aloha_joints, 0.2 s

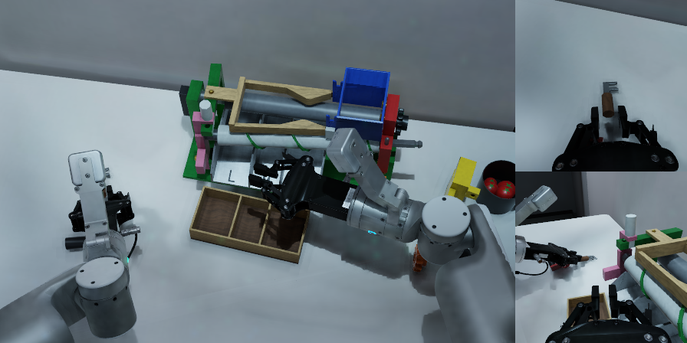R joints 56 11 -52 -35 41 -8 57, 602 58 134, 25 96 -14, 97 -25 0, 11. L joints -42 42 64 -90 -84 3 63, 583 298 36, 78 34 -53, 40 -92 0, 23. Camera 103 -15 1043, 48 8 -87, 15 -99 0
[-0.725, 0.738, 1.115, -1.578, -1.458, 0.061, 1.098, 0.32, 0.984, 0.190, -0.909, -0.617, 0.713, -0.132, 0.992, 0.16]

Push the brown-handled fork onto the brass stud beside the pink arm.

[-0.733, 0.719, 1.116, -1.527, -1.455, 0.063, 1.067, 0.32, 0.984, 0.190, -0.909, -0.617, 0.713, -0.132, 0.992, 0.15]
